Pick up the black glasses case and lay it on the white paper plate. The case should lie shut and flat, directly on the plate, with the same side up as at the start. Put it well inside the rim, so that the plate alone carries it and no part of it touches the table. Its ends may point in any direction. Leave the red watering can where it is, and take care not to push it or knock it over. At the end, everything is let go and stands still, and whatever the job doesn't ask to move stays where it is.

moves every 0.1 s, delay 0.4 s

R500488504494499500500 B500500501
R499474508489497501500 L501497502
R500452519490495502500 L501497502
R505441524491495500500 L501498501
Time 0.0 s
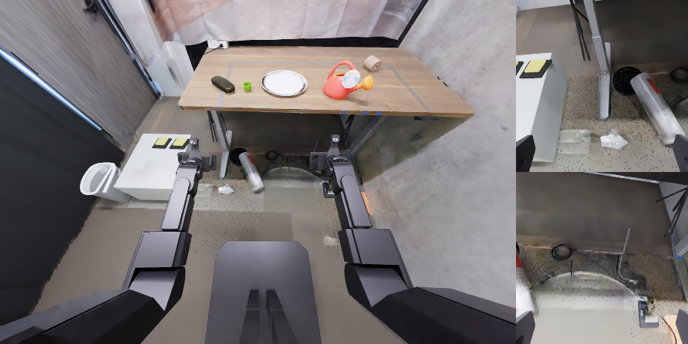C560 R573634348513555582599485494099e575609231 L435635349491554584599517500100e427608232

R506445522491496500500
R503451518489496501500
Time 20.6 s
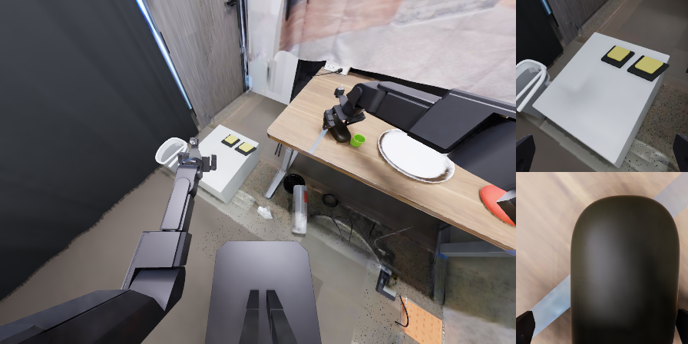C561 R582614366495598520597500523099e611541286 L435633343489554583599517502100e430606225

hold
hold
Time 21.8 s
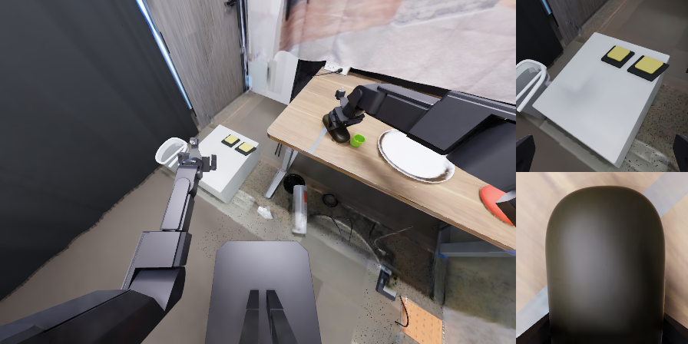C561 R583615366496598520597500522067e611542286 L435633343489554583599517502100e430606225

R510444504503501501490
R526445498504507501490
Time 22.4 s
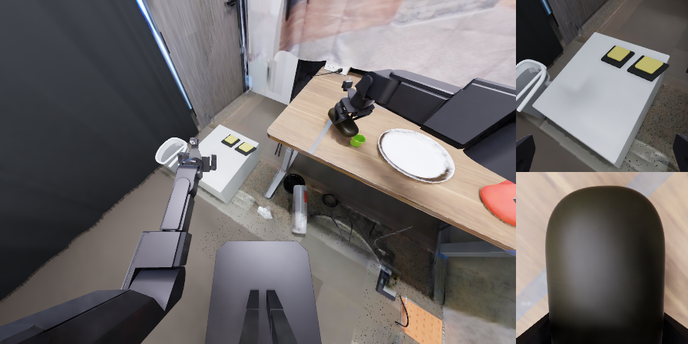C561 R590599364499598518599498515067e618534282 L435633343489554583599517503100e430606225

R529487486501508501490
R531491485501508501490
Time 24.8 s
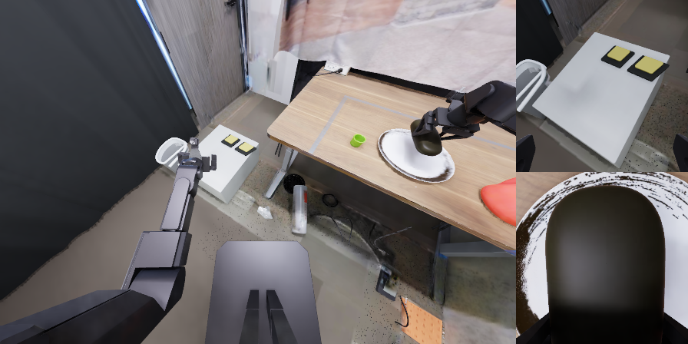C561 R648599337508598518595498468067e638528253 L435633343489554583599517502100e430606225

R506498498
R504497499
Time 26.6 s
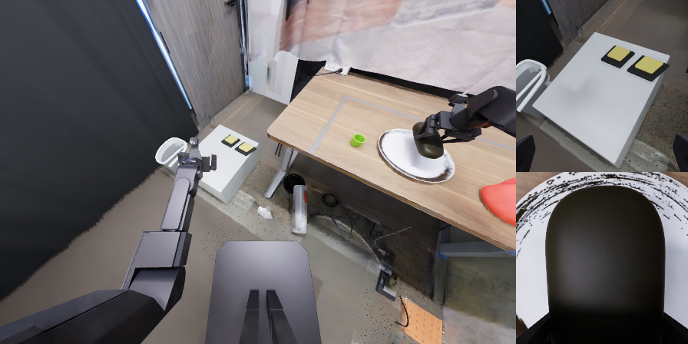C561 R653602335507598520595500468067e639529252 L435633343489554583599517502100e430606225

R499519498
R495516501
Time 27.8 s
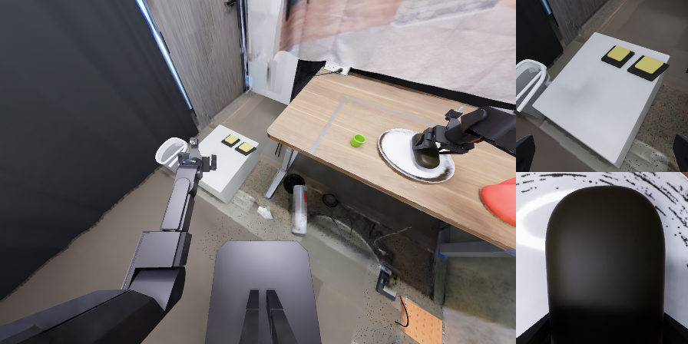C561 R659612333508598520594499465067e637533254 L435633343489554583599517502100e430606225

R494505500
R496503499
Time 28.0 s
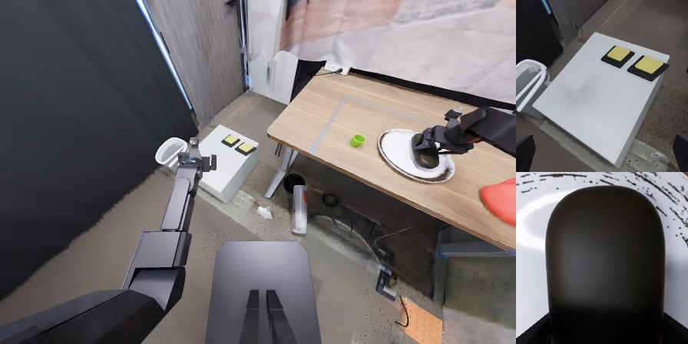C561 R659612333508598520594499465067e637533254 L435633343489554583599517502100e430606225

R498501500
hold
hold
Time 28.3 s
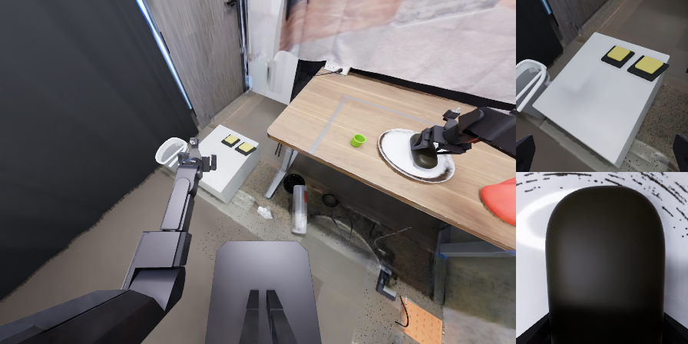C561 R658613333508598519594499466067e637533255 L435633343489554583599517502100e430606225

R498499501500500500533
R499500501500500500533
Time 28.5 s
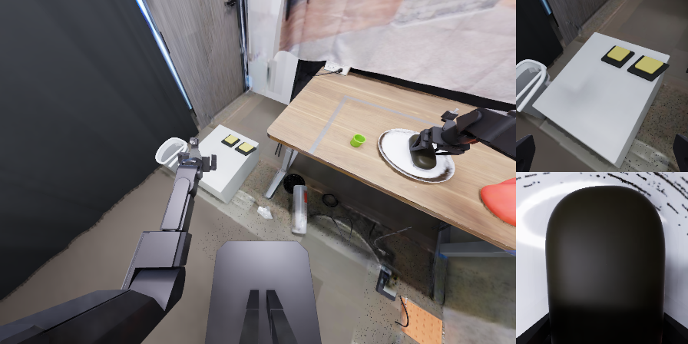C561 R658614333508598519594499466067e637533255 L435633343489554583599517502100e430606225

R499500501500499500530
R499500500500500500510
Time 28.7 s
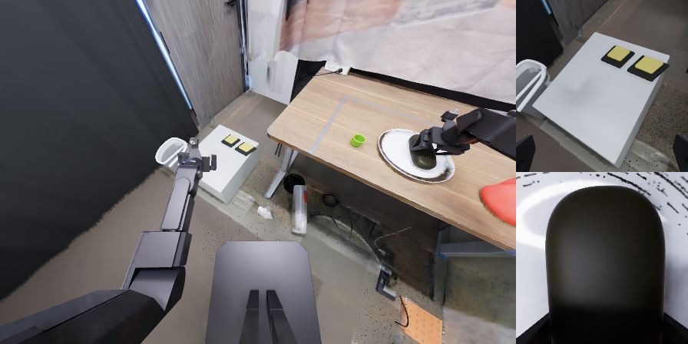C561 R658614333508598519594499466067e637533255 L435633343489554583599517502100e430606225

hold
hold
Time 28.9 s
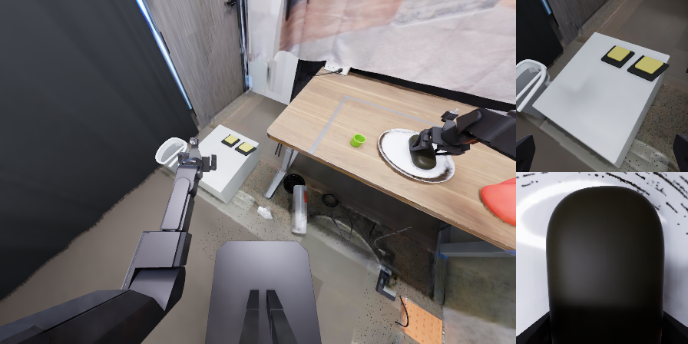C561 R658614333508598519594499465090e637533255 L435633343489554583599517502100e430606225

hold
R499483498
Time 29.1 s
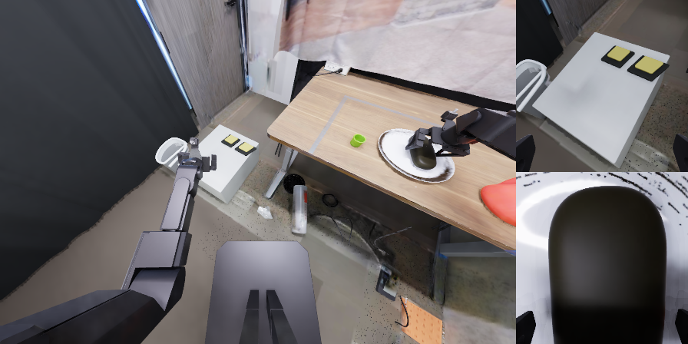C561 R658614333508598519594499466099e637533255 L435633343489554583599517502100e430606225

R498466496
R499446495
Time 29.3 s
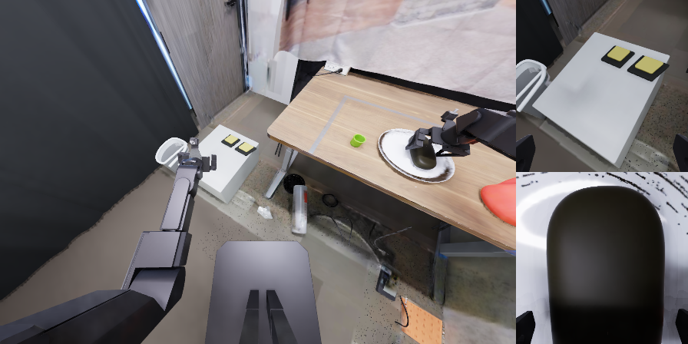C561 R658614333508598519594499465099e637534255 L435633343489554583599517502100e430606225

R503436492503500499500
R501442491503499499500
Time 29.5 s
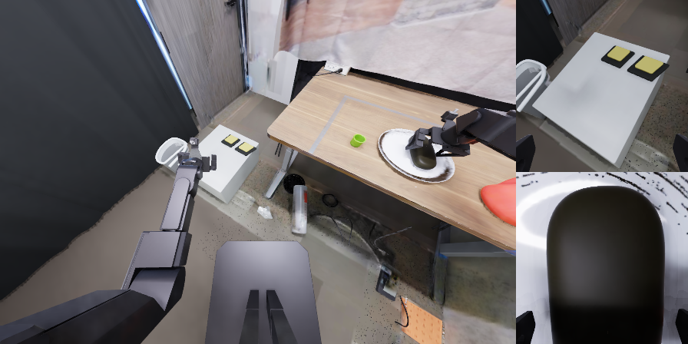C561 R656612332507598517594499466099e638532254 L435633343489554583599517502100e430606225

R497450494503499500500
R498471497
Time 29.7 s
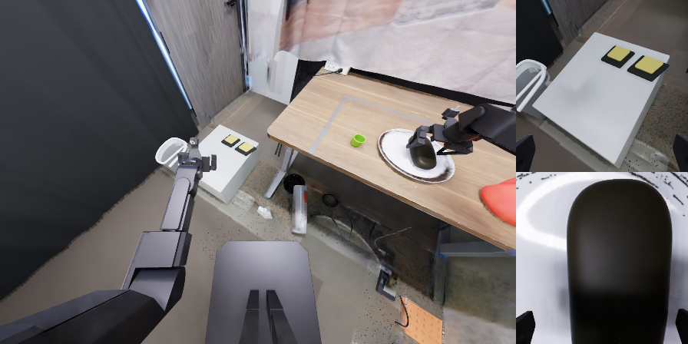C561 R656605331507598516594499466099e639529251 L435633343489554583599517502100e430606225

R501485500
R504494499
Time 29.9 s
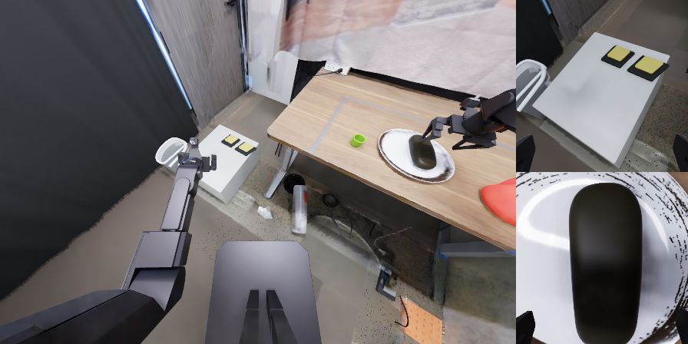C561 R656593329507598517594499465099e642524246 L435633343489554583599517502100e430606225

R505495499
R505495499
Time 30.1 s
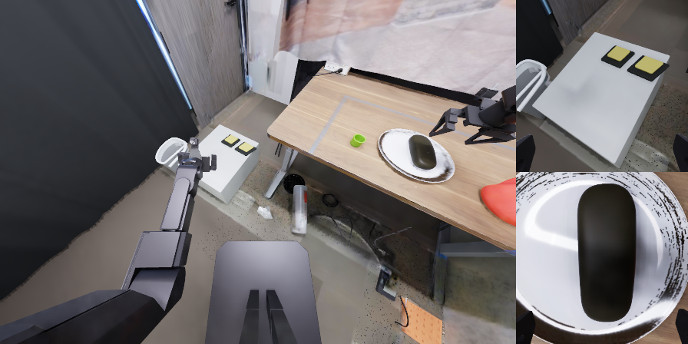C561 R654589329506598518594500466099e642522244 L435633343489554583599517502100e430606225

R505495499
R504495499
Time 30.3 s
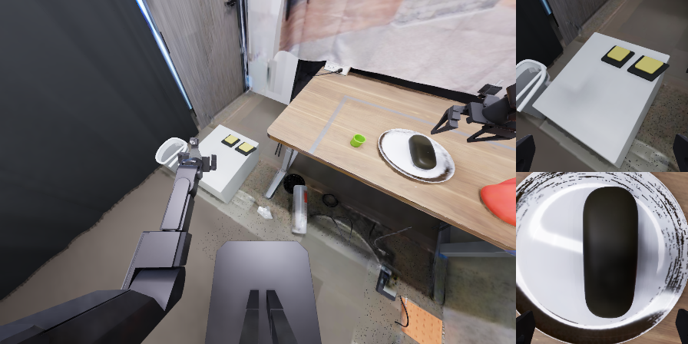C561 R654589329506598518594500466099e642522244 L435633343489554583599517502100e430606225

R503496499
R501498500
hold
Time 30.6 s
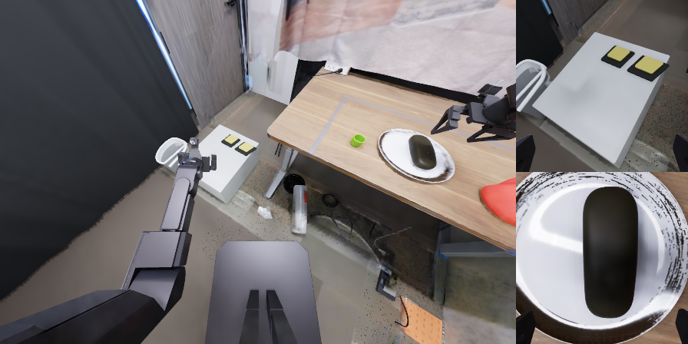C561 R655588329507598518594500466099e642522244 L435633343489554583599517502100e430606225

hold
hold
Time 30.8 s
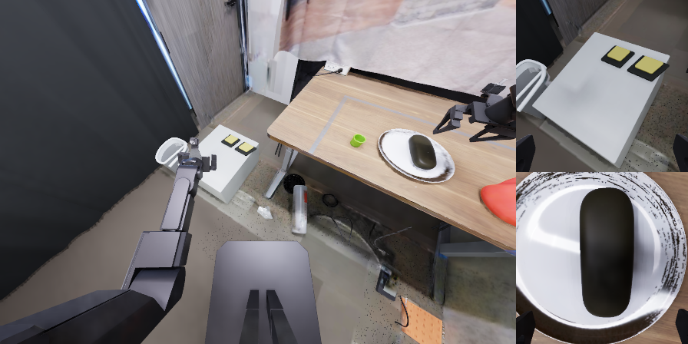C561 R656588328507598518594500466099e642522243 L435633343489554583599517502100e430606225

hold
hold
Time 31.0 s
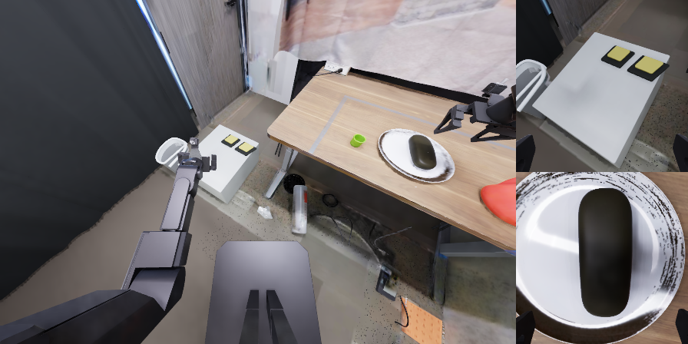C561 R656588328507598518594500466099e642522243 L435633343489554583599517502100e430606225

hold
hold
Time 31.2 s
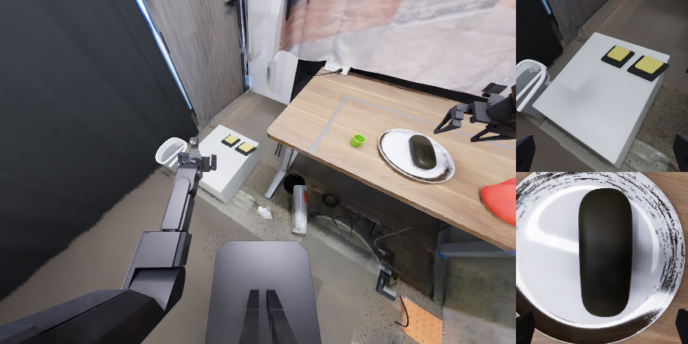C561 R655587328507598519594500466099e642522243 L435633343489554583599517502100e430606225

hold
hold
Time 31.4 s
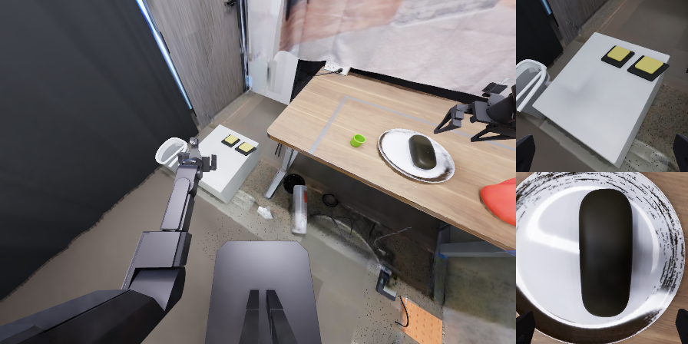C561 R655587328507598519594500466099e642522243 L435633343489554583599517502100e430606225

hold
hold
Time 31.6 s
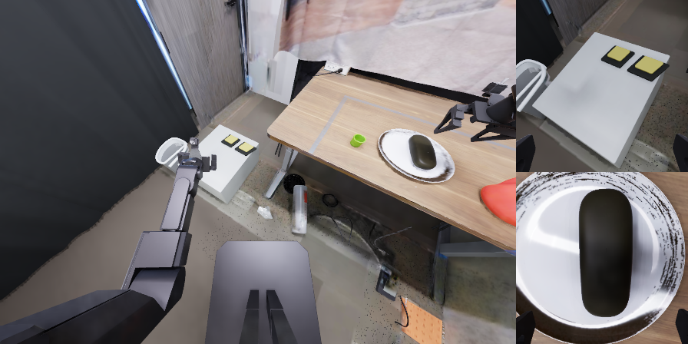C561 R655587328507598519594500466099e642522243 L435633343489554583599517502100e430606225

hold
hold
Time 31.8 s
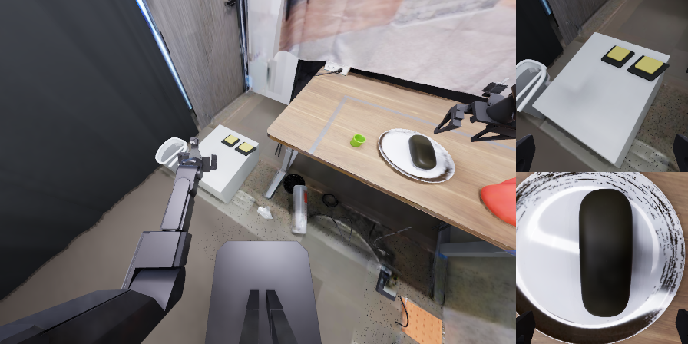C561 R655587328507598519594500466099e642522243 L435633343489554583599517502100e430606225

done
